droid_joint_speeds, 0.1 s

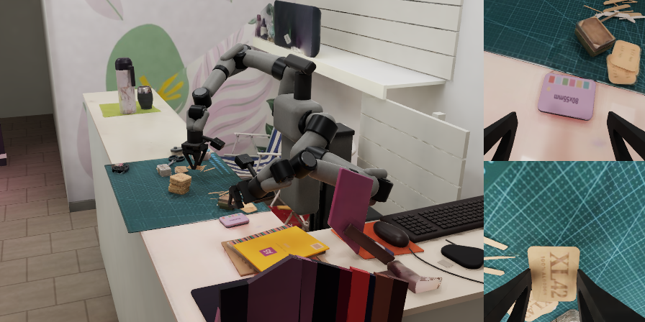R joints -96 63 -95 -118 -3 -5 -65, 336 -141 48, 0 1 -100, 64 77 1, 38. L joints 46 68 84 -132 46 29 -92, 317 306 89, 24 -69 -68, -95 -30 -3, 79. Camera 819 1704 757, -32 -88 -34, -94 34 0

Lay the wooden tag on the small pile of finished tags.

[0.12, 0.07, 0.11, 0.30, -0.13, -0.62, -0.03, 0.63, 0.00, 0.00, 0.00, 0.00, 0.00, 0.00, 0.00, 0.11]
